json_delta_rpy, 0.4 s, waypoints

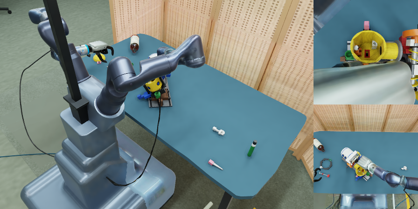R 396 5 169, -21 11 -97, 63 77 -4, 12, tips -9 95 112, -27 107 145, -30 77 98, -43 78 81, -58 81 72. L 339 373 127, 37 -44 -82, 93 13 35, 56, tips -2 84 128, 14 128 150, 17 78 90, 32 83 76, 51 85 69. Camera -399 -758 994, 52 50 -69, 70 -71 1

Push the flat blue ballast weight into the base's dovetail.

{"right": {"position": {"x": 9.3, "y": -8.2, "z": -4.5}, "rotation": {"roll": 3.0, "pitch": 4.0, "yaw": 0.1}, "grip": 0.00, "thumb": {"thumb_x": 0.0, "thumb_y": 0.1, "thumb_z": -0.1}, "index": {"index_x": 0.0, "index_y": -0.7, "index_z": -0.3}, "ring": {"ring_x": -0.1, "ring_y": 0.0, "ring_z": 0.2}}, "left": {"position": {"x": 0.0, "y": 0.0, "z": -0.1}, "rotation": {"roll": 0.0, "pitch": -0.1, "yaw": 0.0}, "grip": 0.64, "thumb": {"thumb_x": -0.1, "thumb_y": 0.5, "thumb_z": -0.5}, "index": {"index_x": 0.0, "index_y": -0.1, "index_z": 0.0}}}
